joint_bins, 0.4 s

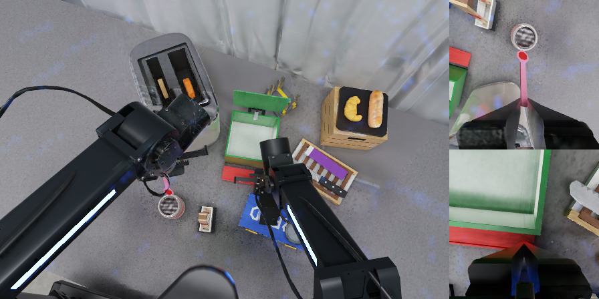R joints 24 128 80 -31 -1 -166, 390 -65 20, 12 10 -99, 19 -98 -7, 0. L joints -22 104 90 -76 -11 -50, 327 157 212, 4 18 -98, -47 87 14, 8. Camera 245 5 797, 25 7 -97, 27 -96 0

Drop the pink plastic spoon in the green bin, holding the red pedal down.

128 128 128 128 128 128 0 140 141 162 117 163 99 0
